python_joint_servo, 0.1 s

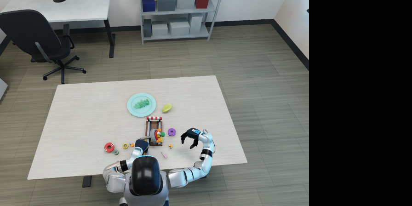R joints -27 -62 -3 38 9 -52 63, 228 -259 149, -63 53 -57, 65 76 -1, 45, tips -56 55 113, -54 108 120, -62 49 36. L joints -36 25 -63 -19 63 54 -37, 225 24 59, -18 4 -98, 79 -59 -17, 19, tips 1 68 123, 1 95 129, 42 42 54. Camera -154 -32 1215, 56 -3 -83, -7 -100 -1
right.servo_j([-0.474, -1.081, -0.055, 0.655, 0.164, -0.906, 1.101])
right.gripper.move(0.045)
right.move_thumb(-0.056, 0.055, 0.113)
right.move_index(-0.054, 0.108, 0.120)
right.move_middle(-0.062, 0.049, 0.036)
left.servo_j([-0.630, 0.435, -1.107, -0.338, 1.094, 0.938, -0.639])
left.gripper.move(0.019)
left.move_thumb(0.001, 0.068, 0.123)
left.move_index(0.001, 0.095, 0.129)
left.move_middle(0.042, 0.042, 0.054)

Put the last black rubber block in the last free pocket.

right.gripper.move(0.049)
left.servo_j([-0.519, 0.464, -1.089, -0.381, 1.090, 0.902, -0.455])
left.gripper.move(0.002)
left.move_index(0.001, 0.096, 0.129)
